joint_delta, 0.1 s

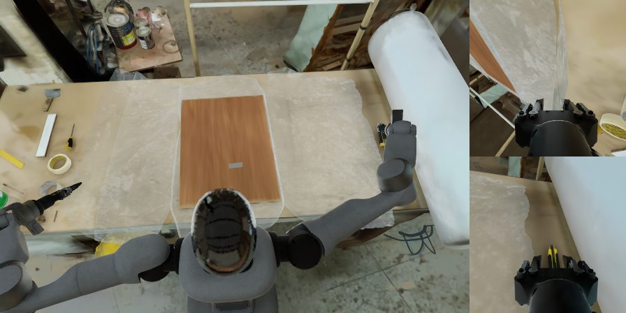R joints -130 -30 49 44 107 -22 -15, 603 -815 108, 61 -34 -72, -22 -94 26, 46. L joints 7 20 64 -69 80 -24 -60, 371 651 112, 73 -44 -53, 7 82 -57, 38. Camera -144 -11 1209, 49 -3 -87, -6 -100 0

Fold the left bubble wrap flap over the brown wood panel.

R500500500500500500500499 L494484490505493497523493
